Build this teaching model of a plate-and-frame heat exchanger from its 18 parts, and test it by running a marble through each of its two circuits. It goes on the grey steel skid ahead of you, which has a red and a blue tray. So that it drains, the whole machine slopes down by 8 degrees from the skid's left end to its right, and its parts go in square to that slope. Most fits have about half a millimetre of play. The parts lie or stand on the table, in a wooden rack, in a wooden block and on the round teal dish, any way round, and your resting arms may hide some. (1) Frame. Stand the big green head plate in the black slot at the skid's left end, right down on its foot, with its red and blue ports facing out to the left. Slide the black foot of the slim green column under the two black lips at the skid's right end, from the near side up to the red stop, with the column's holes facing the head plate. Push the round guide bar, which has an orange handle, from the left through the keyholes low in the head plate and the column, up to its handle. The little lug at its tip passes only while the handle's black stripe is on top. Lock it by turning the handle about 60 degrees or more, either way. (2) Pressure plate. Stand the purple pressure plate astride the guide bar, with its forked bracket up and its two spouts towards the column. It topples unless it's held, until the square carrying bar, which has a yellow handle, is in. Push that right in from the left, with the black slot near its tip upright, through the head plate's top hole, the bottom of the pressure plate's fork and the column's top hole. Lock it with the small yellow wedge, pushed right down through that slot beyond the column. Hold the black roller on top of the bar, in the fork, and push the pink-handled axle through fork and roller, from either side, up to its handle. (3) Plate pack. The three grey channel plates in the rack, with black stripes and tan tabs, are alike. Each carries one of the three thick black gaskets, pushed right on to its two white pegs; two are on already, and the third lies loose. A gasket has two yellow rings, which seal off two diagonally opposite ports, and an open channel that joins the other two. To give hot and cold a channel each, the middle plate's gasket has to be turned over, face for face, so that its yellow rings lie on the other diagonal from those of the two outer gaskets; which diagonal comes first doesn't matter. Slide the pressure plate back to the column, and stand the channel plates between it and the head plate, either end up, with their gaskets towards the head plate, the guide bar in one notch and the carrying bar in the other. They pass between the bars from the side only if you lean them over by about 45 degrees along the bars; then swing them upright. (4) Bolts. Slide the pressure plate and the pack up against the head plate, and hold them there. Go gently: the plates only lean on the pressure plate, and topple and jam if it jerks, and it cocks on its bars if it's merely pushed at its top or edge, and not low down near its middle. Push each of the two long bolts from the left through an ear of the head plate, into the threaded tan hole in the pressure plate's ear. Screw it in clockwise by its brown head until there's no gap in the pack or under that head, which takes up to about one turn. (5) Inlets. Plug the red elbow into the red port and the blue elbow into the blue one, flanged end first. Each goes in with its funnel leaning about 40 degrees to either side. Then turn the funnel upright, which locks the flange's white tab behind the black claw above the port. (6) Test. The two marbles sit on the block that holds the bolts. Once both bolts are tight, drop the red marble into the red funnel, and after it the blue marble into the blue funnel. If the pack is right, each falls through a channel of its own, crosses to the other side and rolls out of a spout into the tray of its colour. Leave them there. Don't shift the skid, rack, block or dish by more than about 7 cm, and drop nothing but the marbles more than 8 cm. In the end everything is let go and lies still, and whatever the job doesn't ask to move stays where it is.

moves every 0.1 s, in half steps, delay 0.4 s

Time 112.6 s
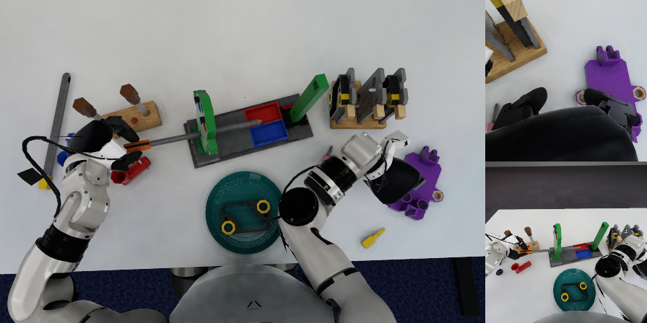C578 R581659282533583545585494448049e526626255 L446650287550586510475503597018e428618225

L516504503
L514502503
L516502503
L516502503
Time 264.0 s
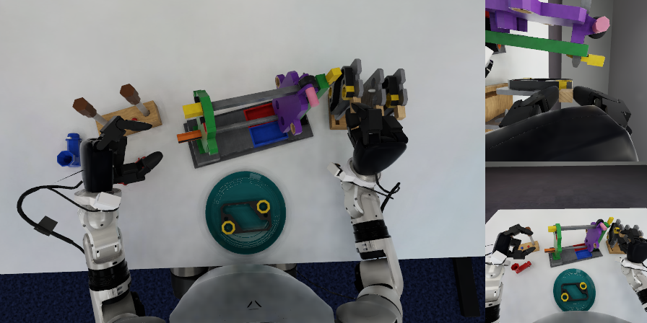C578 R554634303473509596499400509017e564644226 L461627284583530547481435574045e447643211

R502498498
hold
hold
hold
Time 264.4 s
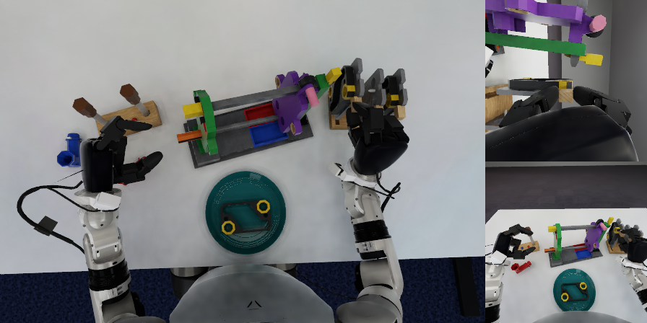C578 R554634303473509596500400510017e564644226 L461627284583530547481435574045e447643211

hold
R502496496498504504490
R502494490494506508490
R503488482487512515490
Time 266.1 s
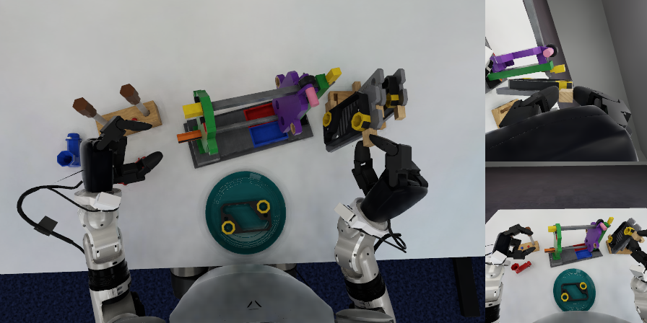C578 R550616281472507596530406516017e561648208 L461627284583530547481435574045e447643211

R436562497490480540490
R438572503482480535490
R446574507477484525490
R449576512473484521490
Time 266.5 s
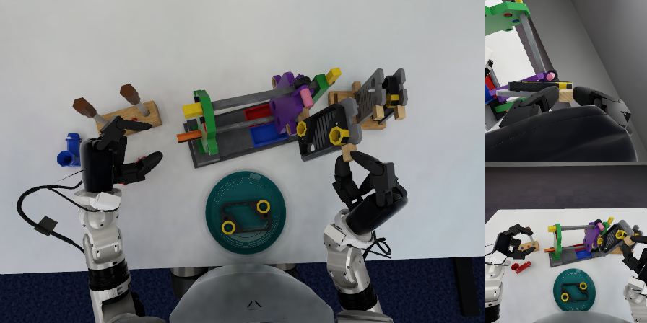C578 R541616275457489590547412511017e557649203 L461627284583530547481435574045e447643211

R453580516469484517490
R453586518463482514490
R455590520460482508490
R455590520458482506490
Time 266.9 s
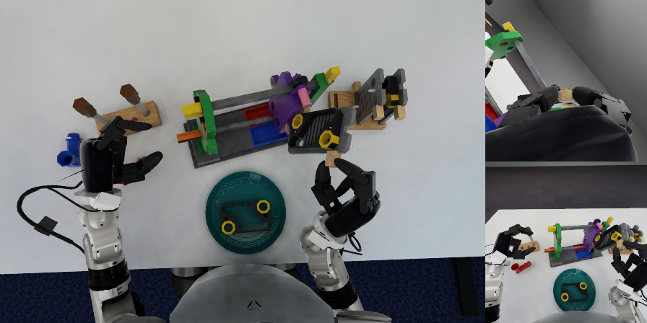C578 R536618273457474586562422507018e551650202 L461627284583530547481435574045e447643211

R461582518460484502483
R465576516464486502483
R471562511472490503484
R478540505482494503487e502500502 Le500500500
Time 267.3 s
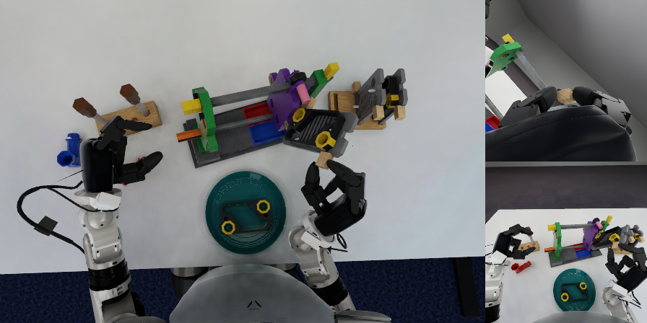C578 R533621274457468584570429509020e548651203 L461627284583530547481435574045e447643211

R484524501490496502490e512500505 Le500500500
R484524501490496504491
R486524501490496504492e506500504 Le500500500
R484524501488496503493
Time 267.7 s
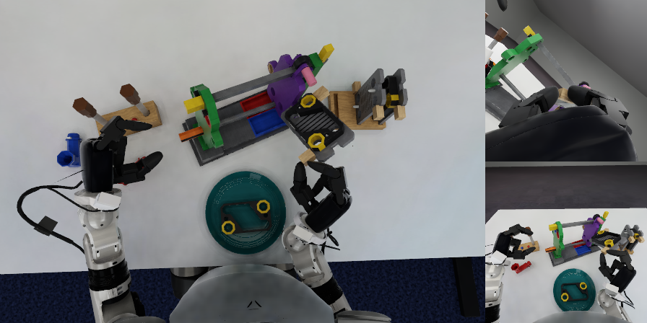C578 R530630276452481586570433524013e547651202 L461627284583530547481435574045e447643211

R486522503490496502493
R488520503490496500494
R490518502492498500494
R490516502492498500494
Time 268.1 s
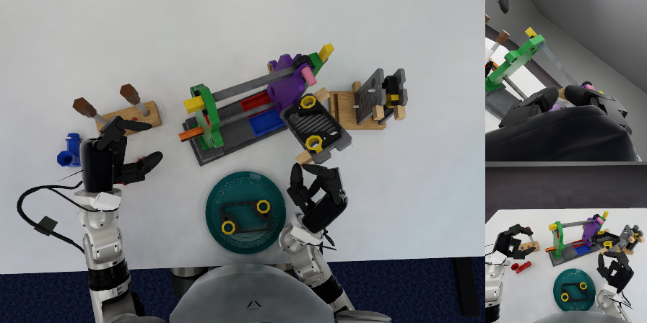C578 R529631276452481585571435525010e549651203 L461627284583530547481435574045e447643211

R490516502492498500494
R490514502492498500495
R490514502492498500495
R490514502492498500495
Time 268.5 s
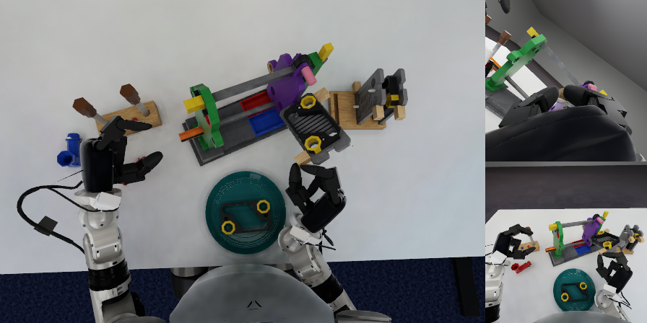C578 R528632276451481585571435527008e549651203 L461627284583530547481435574045e447643211

R490514502492498500495 L512494501500496504500
R490514502492498500495 L524488501500494508500
R490514502492498500495 L548476500499488518500
R490514502494498500495 L564468499499484524500
R490514502494498500495 L554472499499486520500
R490514502492498500495 L554472499501486520500
R490512502492498500495 L560472499501484522500
R490512502492498500495 L560472499501484520500
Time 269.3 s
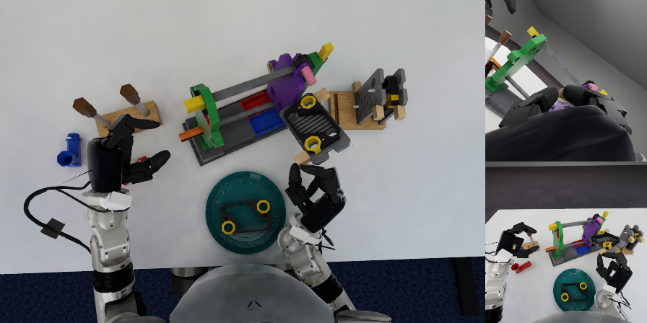C578 R528632276451482585571435527008e549651203 L467624284579535550482435574045e448644212

R490512502494496500495 L562484493505490516500
R490512500494496500495 L569492491511496517500
R490512500494498500495 L550498492509498512500
R490514502492498500495 L549504488518506507500e531516489
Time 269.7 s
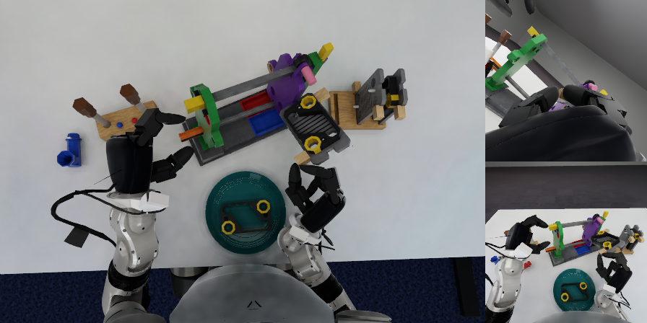C578 R528633276452482586572435527008e549651203 L478618285569545557486431571045e449643219

R490514502494498500495 L557512485526514505500e530522467
R490512502494498498495 L575512484534524506500
R490512500494498498495 L581510482538526506500
R492512500492498500495 L581516478534528504500
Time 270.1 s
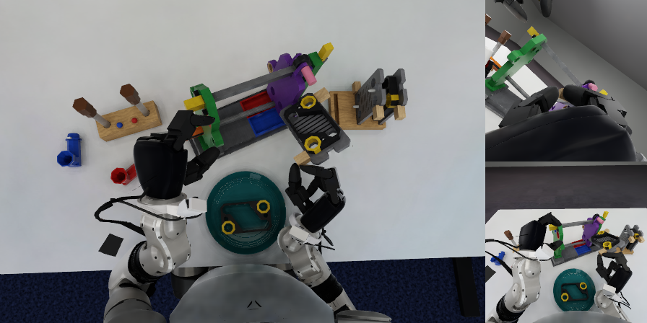C578 R528633276452481586572436527008e549651203 L489616283564547561491426567045e453643226

R490512502492496500495 L577520476532528502500
R490512502494498500495 L563534475524524497500
R490512500494498500495 L551548474516522493500
R490512500494498498495 L537562472509520488500
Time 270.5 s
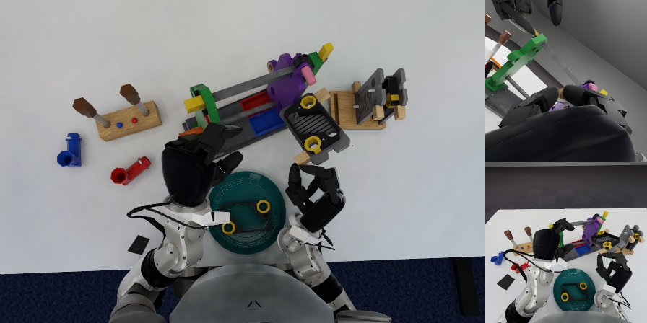C578 R528633276452481586572436527008e549651203 L501619280571536560502414550045e456646221

R490512502494498498495 L527568471503518484500
R490512502494498500495 L523566473499516482500
R490512502494496500495 L523562477499516482500
R490512502494496500495 L526544491501514482500
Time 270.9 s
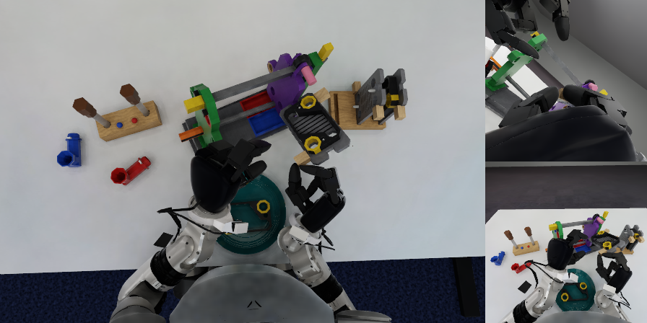C578 R528633276452482586572436527008e549651203 L510626277579527555504408539045e456646219

R490512500494498500495 L528528501501512482500
R492512502494498500495 L529504517503508482500
R492512502494498498495 L529494525503506484500
R490512502494498498495 L529490529503506484500
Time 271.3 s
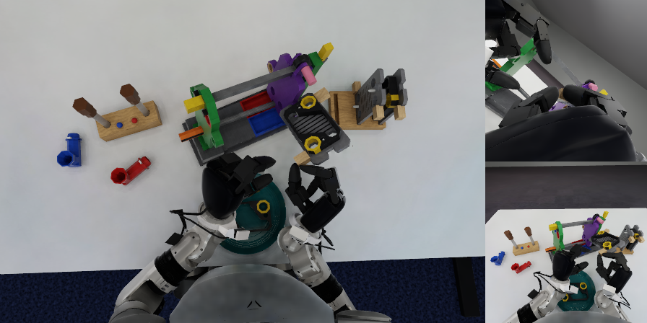C578 R528633276452482586572436527008e549651203 L512636274585520549499408539045e456646217

R490512502494498500495 L525490527503504486500
R490512500494498500495 L519492523501504488500
R490512500494498500495 L515492519500502490500
R492512502494498498495 L513494517500502492500
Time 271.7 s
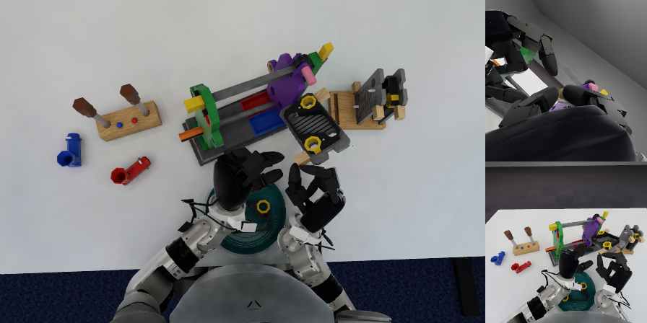C578 R528633276452482586572436527008e549651203 L517637277589510545492407537045e460646222

R490512502494498500495 L513492515502502492500
R490512500494498500495 L511492513502502492500
R490512500494498498495 L510492510500502494500
R490512502494498498495 L510492510500502494500
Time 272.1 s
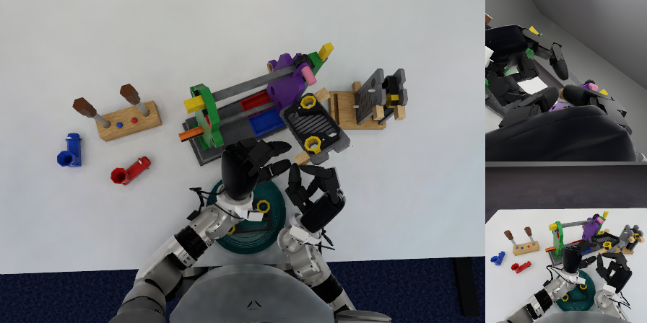C578 R528633276452482586572436527008e549651203 L520636281590504544487408536045e463646227

R492512502494498500495 L511490511502502494500
R492512502494498500495 L510492506502502494500
R490512500494498500495 L506494502
R490512500494498498495 L504494500
